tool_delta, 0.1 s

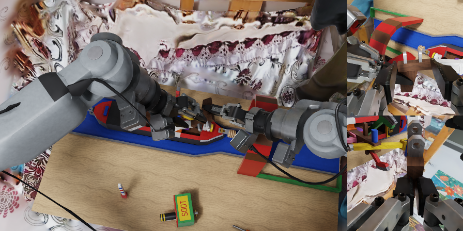R 79 886 409, -75 49 45, -56 -82 -4, 7. L 49 857 360, 57 82 3, -82 57 -4, 43. Camera 1290, 0 92 40, 100 0 0

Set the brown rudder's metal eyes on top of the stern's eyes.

R505498500497504508493 L504505499505502493499
